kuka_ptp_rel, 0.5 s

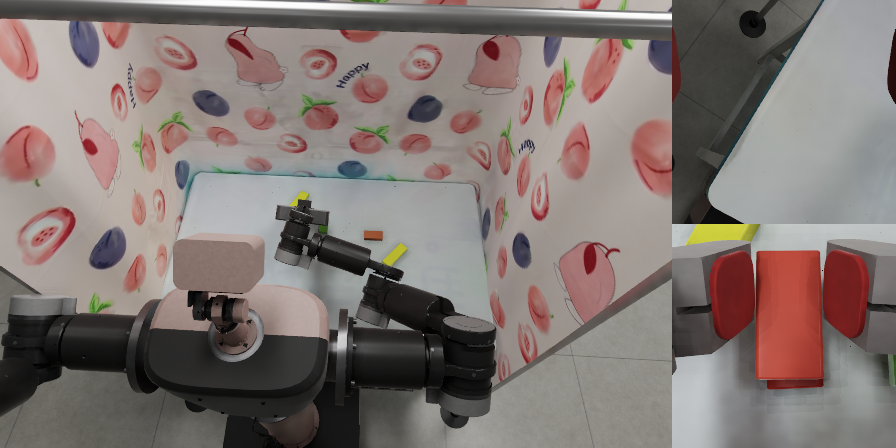R joints -53 123 -161 57 -6 -83 -102, 563 -23 43, 56 9 -83, -4 -99 -14, 29. L joints 65 -103 -25 -112 -16 -79 -149, 262 479 362, 58 -5 -82, 46 -80 38, 105. Camera -209 -175 1231, 53 3 -85, 6 -100 0

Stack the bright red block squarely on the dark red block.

R: PTP_REL {A1 -1.51, A2 0.81, A3 1.44, A4 -0.66, A5 -2.19, A6 0.47, A7 -0.85}
R: GRIP(28.2)
L: GRIP(106.0)
